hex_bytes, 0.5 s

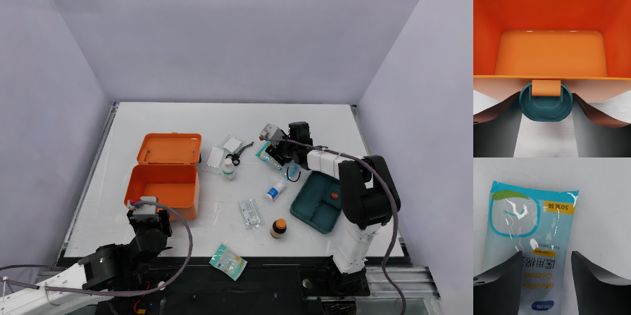R 180 796 568, -40 66 64, 56 -37 74, 46. L -229 732 277, -2 33 94, 100 0 2, 49. Camera 839, 1 83 56, 100 -2 0

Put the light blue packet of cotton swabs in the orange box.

80C7F98067F47F680ABB87FC800802800800800F08
